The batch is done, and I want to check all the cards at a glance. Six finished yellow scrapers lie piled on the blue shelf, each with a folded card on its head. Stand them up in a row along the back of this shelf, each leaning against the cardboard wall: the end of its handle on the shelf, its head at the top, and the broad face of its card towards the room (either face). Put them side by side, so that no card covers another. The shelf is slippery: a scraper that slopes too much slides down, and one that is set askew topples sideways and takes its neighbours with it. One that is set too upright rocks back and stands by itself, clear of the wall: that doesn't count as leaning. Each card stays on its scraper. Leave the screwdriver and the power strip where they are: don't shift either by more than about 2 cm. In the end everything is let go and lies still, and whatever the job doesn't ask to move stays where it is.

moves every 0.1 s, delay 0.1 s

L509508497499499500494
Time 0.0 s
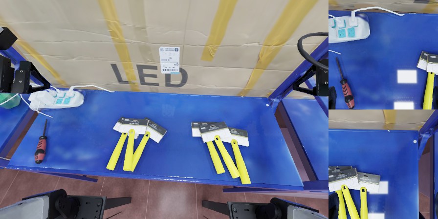C558 R589562305503587549600499496098 L412563310501588547600501495098

L518515494499498499494
L528522490498497499486
L531521489500495499489
L526517491501494499494
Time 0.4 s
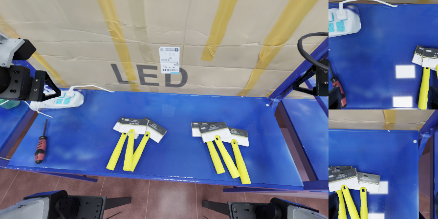C558 R589562305503587549600499496098 L419570308503590543600500492086

L525518492501492498488
L525519493501491498488
L527521493501491498493
L527521493501491498488
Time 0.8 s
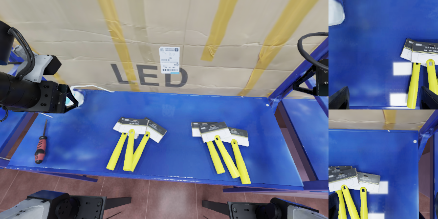C558 R589562305503587549600499496098 L428577305504591540600499493072

L527521493501490498488
L526520493501490499493
L527521493501490498488
L527521493501489498488
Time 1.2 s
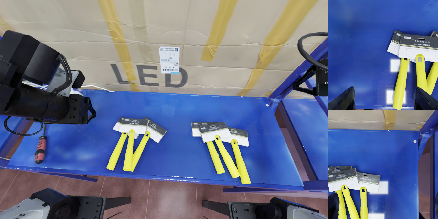C558 R589562305503587549600499496098 L440586301504593537600498495057

L526522494501490498494
L527523494501490499491
L527526495500490499491
L527527495500491499494
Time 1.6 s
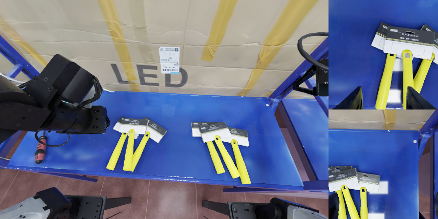C558 R589562305503587549600499496098 L449593297504593537600497498045

L524526496501491499495
L520523497501492499495
L516519499502493500500
L512516500502493500500
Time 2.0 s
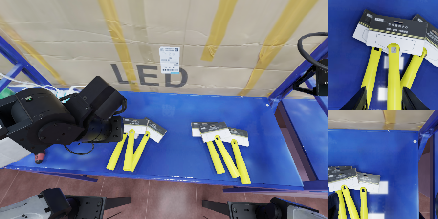C558 R589562305503587549600499496098 L459602294503594535600496502036

L508512500502494501500
L506510500502495501500
L504509500501496501500
L502510500501497502500
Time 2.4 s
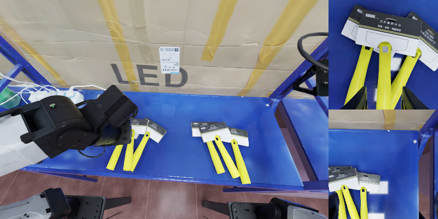C558 R589562305503587549600499496098 L463606294503594535600494505036

L501510499501497502500
L501509499501498503500
L501509499501498503500
L500507499501498503500
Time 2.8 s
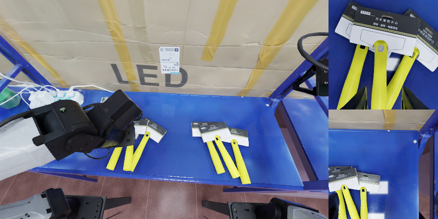C558 R589562305503587549600499496098 L465608293504593536600494506036

L498506499500498503500
L496504500500498503500
L495503500500498503500
L495502500501498503500
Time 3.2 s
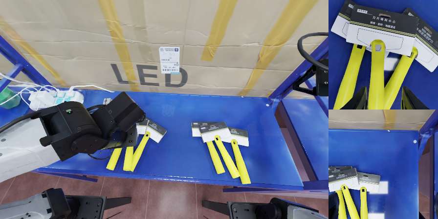C558 R589562305503587549600499496098 L466609293504593536600494506036

L495502500501498502500
L495502500501498503500
L495502499500498503500
L495502499500498503500
L495502499500498503500
L495502499500498503500
L495502499500499503500
L495502499500499503500
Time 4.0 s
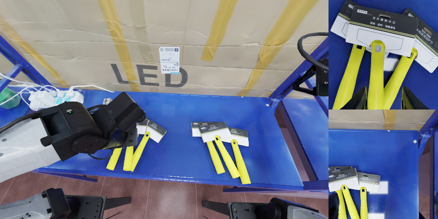C558 R589562305503587549600499496098 L466610293504593536600494506036

L495502499500499503500
L495502499500499503500
L495502499500499503500
L495502499500499503500
L495502499
L496502498
L497502498
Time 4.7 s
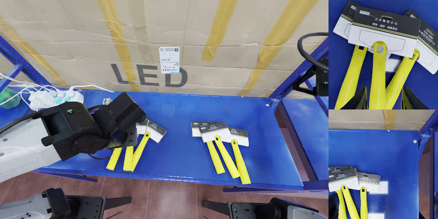C558 R589562305503587549600499496098 L466610293502593536600495507036

L498501498
L498501498
L499501499
L499501499
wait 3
L498508498496501500500
L497515497493503500500
L496526494488505499500
L497533493484507498500
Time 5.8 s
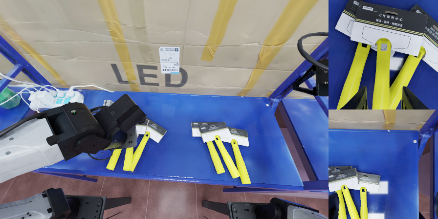C558 R589562305503587549600499496098 L464612292500594533600498507036

L501525495487507497500
L505522495487507495500
L508519496489507494500
L507518496489506495500
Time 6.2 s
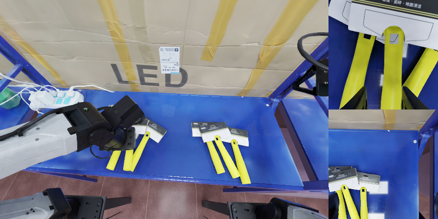C558 R589562305503587549600499496098 L462621291499598520600500504036

L506517495490505496500
L507514496491504496500
L506512497492503495500
L505510497493502496500
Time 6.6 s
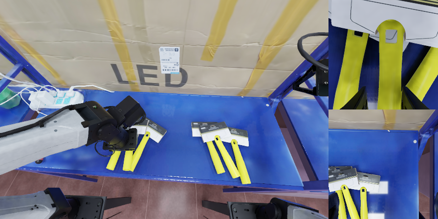C558 R589562305503587549600499496098 L463626291501599511600499502036

L505509497494502496500
L505509497494502496500
L504509497494502496500
L504509498494501497500
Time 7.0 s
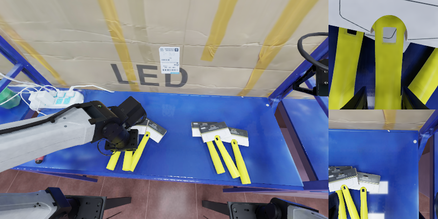C558 R589562305503587549600499496098 L463629290502600506600498501036

L504506498495502497500
L504503499497502497500
L504500500498501496500
L504499500499501496500
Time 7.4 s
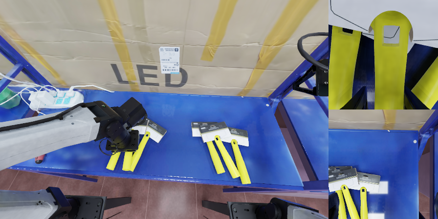C558 R589562305503587549600499496098 L463631289501600503600499501036

L503499500499501496500
L503499500498501497500
L503499500498501497500
L503499499498501497500
L503499499498501497500
L503499500498501497500
L503499500498501497500
L503499500498501497500
L503499500498501497500
L503499500499501497500
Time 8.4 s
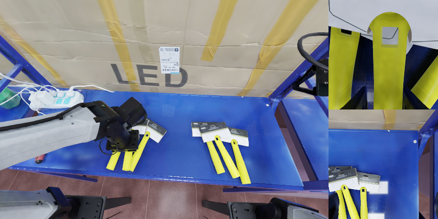C558 R589562305503587549600499496098 L464631290502600503600498501036

L503499500
L503499500
L502499500
L502499500
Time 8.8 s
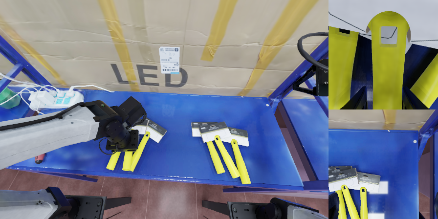C558 R589562305503587549600499496098 L464631289503600502600497501036

L502499500
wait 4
L501499500500500499495
L500499500500500499495
L500499500500500500495
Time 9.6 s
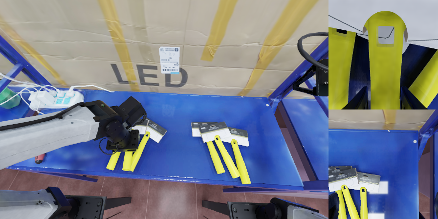C558 R589562305503587549600499496098 L464631289504600501600496501033

L500499501500500500495
L500499501500500500495
L500499501500500500495
L500499501500500500495
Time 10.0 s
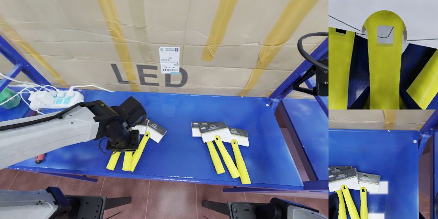C558 R589562305503587549600499496098 L464631289504600501600496500027

L500499501500500500495
L500499501500500500495
L500499500500500500495
L500492500500500500507
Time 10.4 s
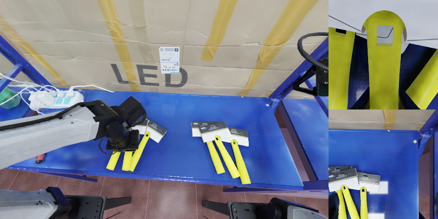C558 R589562305503587549600499496098 L464631289504600501600496500024

L500485499
L501469497504500502500
L502455495509500503500
L502449496516500506500
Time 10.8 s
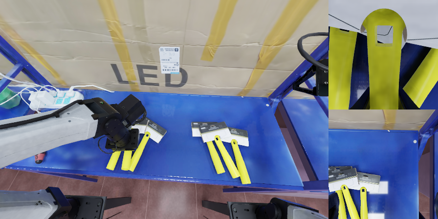C558 R589562305503587549600499496098 L465628289504600502600496500024

L502450496521499509500
L499461502524497510500
L497468508526495510500
L498474518528494507500
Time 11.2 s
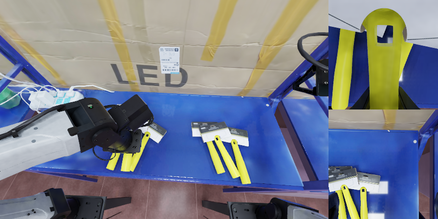C558 R589562305503587549600499496098 L468615287501599517600500494024

L501475525530494504500
L505476532532495500500
L508478536534496498500
L509481536534497497500
